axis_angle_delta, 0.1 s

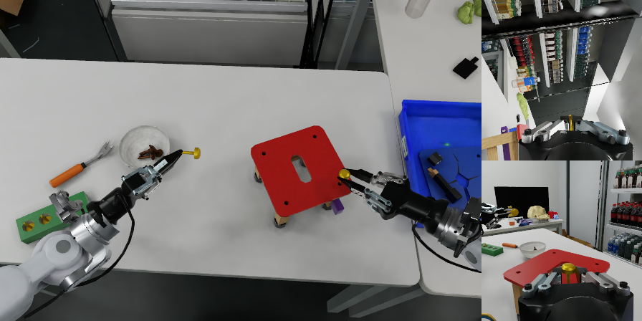R 515 -171 175, 49 85 -20, 87 -50 0, 21. L 509 158 234, 68 -71 18, -26 0 97, 5. Camera 167 14 896, 45 3 -89, 7 -100 0

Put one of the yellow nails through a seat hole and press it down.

right position: 0.0 -0.1 -0.5; rotation: 0.17 0.71 0.68 0.2; gripper: 0.0
left position: 0.0 0.0 0.0; gripper: 0.0
